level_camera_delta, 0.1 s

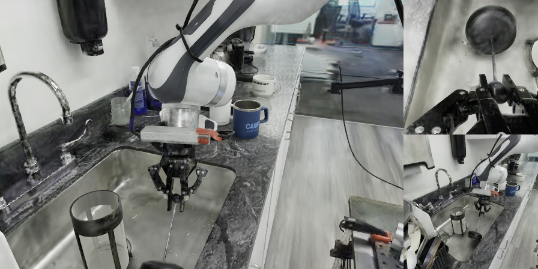R -58 441 517, -5 90 -44, -99 1 14, 24. Camera 601, 0 45 89, 100 0 0

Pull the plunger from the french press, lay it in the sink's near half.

R513517518497504502476
